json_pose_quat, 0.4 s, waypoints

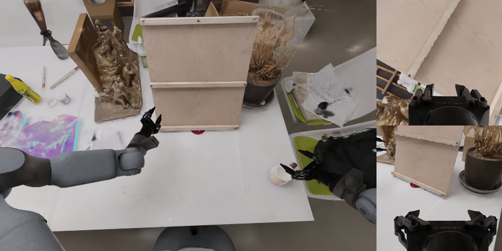R 411 -379 229, 69 49 -53, 58 -82 0, 102. L 628 182 220, 92 -20 -35, -40 -49 -78, 48. Camera 151 16 1000, 46 2 -89, 2 -100 -2
{"right": {"position": [0.411, -0.379, 0.229], "rotation": [0.148, -0.835, -0.263, -0.459], "gripper": 0.102}, "left": {"position": [0.628, 0.182, 0.220], "rotation": [0.214, -0.680, 0.459, -0.531], "gripper": 0.048}}

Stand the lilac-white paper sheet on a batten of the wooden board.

{"right": {"position": [0.410, -0.380, 0.229]}, "left": {"position": [0.573, 0.322, 0.158], "rotation": [0.150, -0.788, 0.281, -0.527], "gripper": 0.043}}
